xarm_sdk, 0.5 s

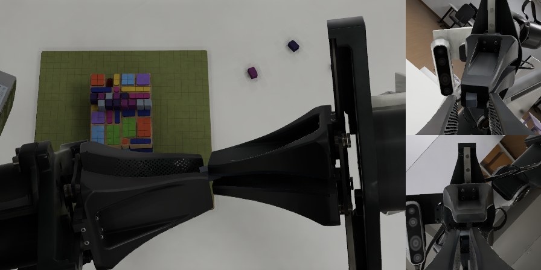R 120 -26 310, 4 97 -26, -69 -16 -71, 7. L 116 2 304, 16 -98 7, -71 -6 70, 22. Camera -22 14 680, 41 -6 -91, -4 -100 4
right.set_servo_cartesian([120.2, -26.2, 310.3, -110.0, 41.3, -16.1])
right.set_gripper_position(56)
left.set_servo_cartesian([115.6, 2.0, 303.9, 83.9, -45.4, 13.5])
left.set_gripper_position(190)

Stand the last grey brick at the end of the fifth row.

right.set_servo_cartesian([120.2, -26.2, 310.3, -110.0, 41.4, -16.2])
right.set_gripper_position(9)
left.set_servo_cartesian([115.8, 1.1, 302.2, 84.3, -45.2, 13.1])
left.set_gripper_position(196)
